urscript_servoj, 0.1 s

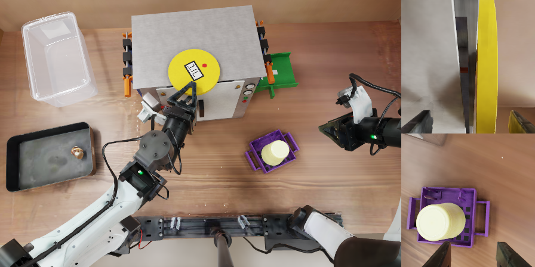R joints -30 75 72 -76 -32 -52, 251 -295 221, 39 37 -84, 45 -87 -18, 30. L joints -41 67 28 37 -17 -89, 326 50 276, 92 -38 -1, 1 0 100, 52. Camera 64 30 783, 30 0 -96, -2 -100 -1
servoj([-0.5251, 1.3140, 1.2494, -1.3336, -0.5534, -0.9163]) # right
rq_move(175) # right
servoj([-0.7149, 1.1629, 0.4966, 0.6470, -0.2892, -1.5611]) # left
rq_move(114) # left

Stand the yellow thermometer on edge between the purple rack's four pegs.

servoj([-0.7163, 1.2372, 1.1575, -1.4081, -0.6242, -1.2774]) # right
rq_move(173) # right
servoj([-0.7109, 1.1588, 0.5099, 0.6389, -0.2653, -1.5568]) # left
